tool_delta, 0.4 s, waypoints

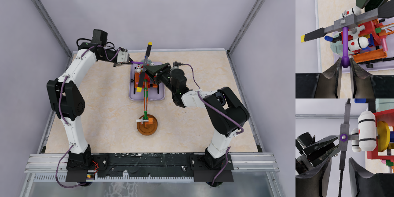R -15 645 538, -60 2 80, 2 100 -1, 33. L -106 643 588, 88 45 13, -13 51 -85, 14. Camera 855, -2 87 49, 100 2 0

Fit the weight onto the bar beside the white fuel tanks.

R519510459497502499501 L498499499501499500486
